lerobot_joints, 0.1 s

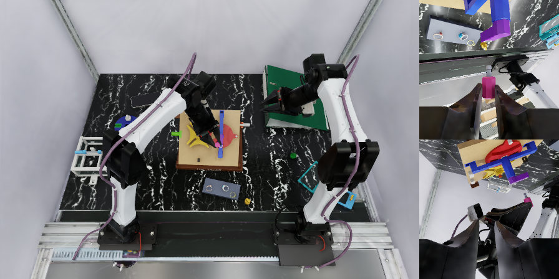R joints 1 103 106 -82 -37 87, 355 -166 280, 15 60 -78, -97 -6 -24, 20. L joints -37 114 114 -79 22 -58, 260 -5 215, -9 -41 -91, 33 -87 36, 16. Camera -178 10 968, 51 1 -86, 0 -100 -1
{"right_j1.pos": 1.1, "right_j2.pos": 103.3, "right_j3.pos": 106.2, "right_j4.pos": -81.6, "right_j5.pos": -37.0, "right_j6.pos": 86.7, "right_grip.pos": 23, "left_j1.pos": -37.1, "left_j2.pos": 114.0, "left_j3.pos": 113.6, "left_j4.pos": -78.9, "left_j5.pos": 22.5, "left_j6.pos": -57.8, "left_grip.pos": 19}

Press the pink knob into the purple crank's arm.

{"right_j1.pos": 1.1, "right_j2.pos": 103.3, "right_j3.pos": 106.2, "right_j4.pos": -81.6, "right_j5.pos": -37.0, "right_j6.pos": 86.7, "right_grip.pos": 23, "left_j1.pos": -38.6, "left_j2.pos": 116.0, "left_j3.pos": 114.9, "left_j4.pos": -80.1, "left_j5.pos": 19.8, "left_j6.pos": -61.4, "left_grip.pos": 0}
